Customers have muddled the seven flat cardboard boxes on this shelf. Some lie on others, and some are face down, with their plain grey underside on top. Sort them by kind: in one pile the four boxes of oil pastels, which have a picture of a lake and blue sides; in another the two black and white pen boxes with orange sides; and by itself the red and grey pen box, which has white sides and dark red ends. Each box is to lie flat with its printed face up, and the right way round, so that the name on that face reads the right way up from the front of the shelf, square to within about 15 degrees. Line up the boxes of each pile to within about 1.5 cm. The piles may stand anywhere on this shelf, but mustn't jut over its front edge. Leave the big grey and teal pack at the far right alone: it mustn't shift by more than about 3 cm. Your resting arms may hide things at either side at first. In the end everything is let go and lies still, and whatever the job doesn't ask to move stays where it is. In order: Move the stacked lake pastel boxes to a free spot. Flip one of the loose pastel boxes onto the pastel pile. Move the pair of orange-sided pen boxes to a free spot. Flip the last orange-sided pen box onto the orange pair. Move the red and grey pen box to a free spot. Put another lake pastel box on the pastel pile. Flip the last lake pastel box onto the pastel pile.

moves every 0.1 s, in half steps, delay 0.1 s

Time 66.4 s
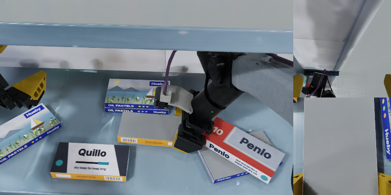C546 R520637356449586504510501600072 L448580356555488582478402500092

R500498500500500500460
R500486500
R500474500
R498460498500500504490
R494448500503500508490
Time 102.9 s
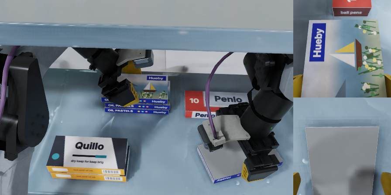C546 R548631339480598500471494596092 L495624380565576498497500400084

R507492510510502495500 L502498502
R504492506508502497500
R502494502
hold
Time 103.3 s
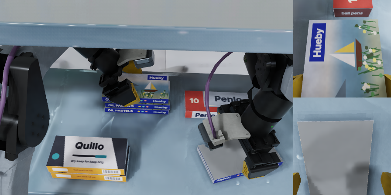C546 R549630340482598505472490596092 L496624381565576498497501400084

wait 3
R500506498496500500500
R500512496492500501500
R500518496490500499500
R500518496490500499500
R500518496490500501500
R500516498492500501500
R500516498492500501500
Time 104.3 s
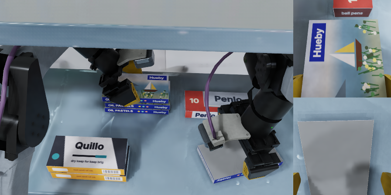C546 R549630340483598505473490596092 L496624381565576498497501400084

R500514498492500501500
R500514500492500501500
R500512500494500500500
R500506500
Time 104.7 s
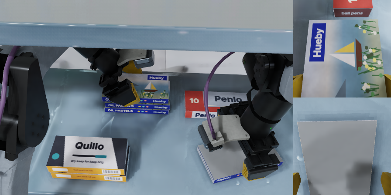C546 R549631340483598503472492596092 L496624381565576498497501400084

hold
hold
hold
R500502500498498500500 L500498500498500500514
R500504500 L500498500498500500510
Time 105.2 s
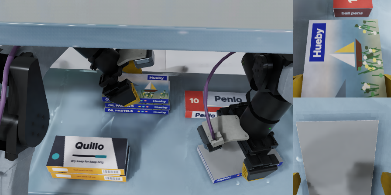C546 R549632340483599502472493596092 L496624381565576498497501400084

R500510500494496500500 L500500500498500500509
R500514500494496500500 L500504498
R500516500492496501500 L500508496
R500516500492496501500 L500508496
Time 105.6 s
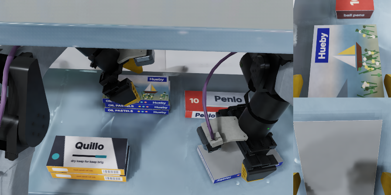C546 R549634340483599499472496596092 L496623381566575500497502400092

R500516500492498501500 L500506496
R500516498492498501500 L500502496
R498510498494498500500 L500500496
R498506498 L500500496
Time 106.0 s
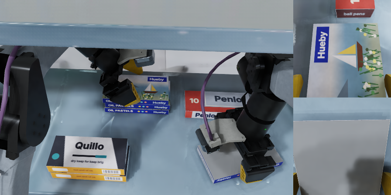C546 R549637340483598494472501596092 L496624382566575499497502400092

hold
hold
hold
hold
